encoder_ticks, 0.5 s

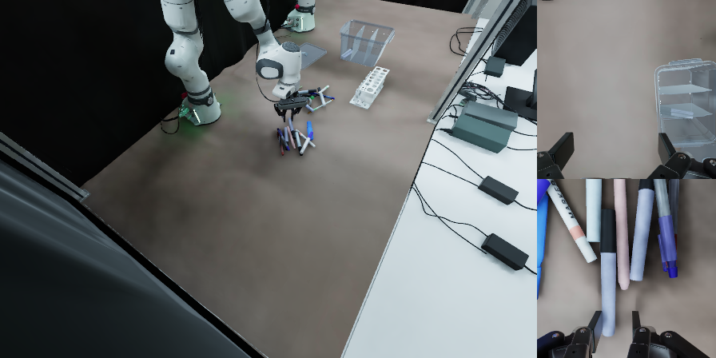R joints 26 11 -3 -150 -2 160 72, 393 -360 29, -1 -1 -100, -75 -66 1, 34. L joints 5 -1 -9 -90 4 88 1, 550 524 478, -1 7 -100, -7 -99 -7, 88. Camera 854 -1146 862, -34 44 -83, 83 55 -6
2347,2169,2016,340,2027,3866,2872,34,2106,2038,1951,1028,2096,3054,2061,88

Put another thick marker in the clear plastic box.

2342,2202,2020,360,2035,3884,2867,35,2106,2038,1951,1028,2096,3054,2061,88
